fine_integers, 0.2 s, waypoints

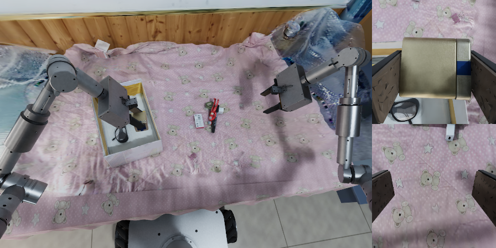R 537 -373 188, 4 41 -91, 100 -10 0, 74. L 473 130 213, -11 -52 -84, -97 -15 22, 52. Camera 153 27 872, 40 -9 -91, -7 -100 6
53663,-37304,18809,-20938,-18975,-4490,7403,47267,12975,21263,20327,-16483,3488,5172

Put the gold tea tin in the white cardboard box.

53671,-37318,18808,-20943,-18971,-4490,7416,47303,13124,20988,20263,-16547,3568,4660
